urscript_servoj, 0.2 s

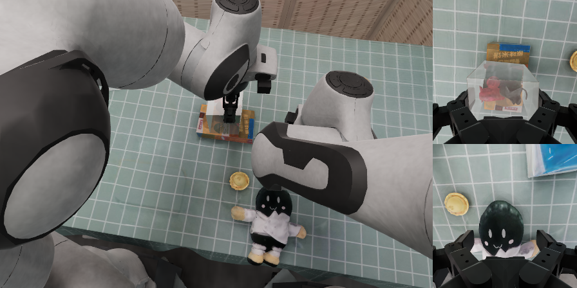R joints 8 -14 20 -166 24 142 -36, 258 -97 96, -21 8 -98, -4 -100 -7, 85. L joints -18 6 -7 -142 1 148 14, 435 56 110, 0 0 -100, -99 -11 0, 78. Camera 28 23 827, 38 6 -92, 16 -99 0
servoj([0.1412, -0.2519, 0.3543, -2.9042, 0.4162, 2.4747, -0.6211]) # right
rq_move(0) # right
servoj([-0.3070, 0.0980, -0.1149, -2.4844, 0.0235, 2.5869, 0.2440]) # left
rq_move(22) # left

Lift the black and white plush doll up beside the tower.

servoj([0.1415, -0.2563, 0.3544, -2.9007, 0.4155, 2.4680, -0.6192]) # right
servoj([-0.3024, 0.0911, -0.1163, -2.4881, 0.0235, 2.5769, 0.2475]) # left
rq_move(142) # left
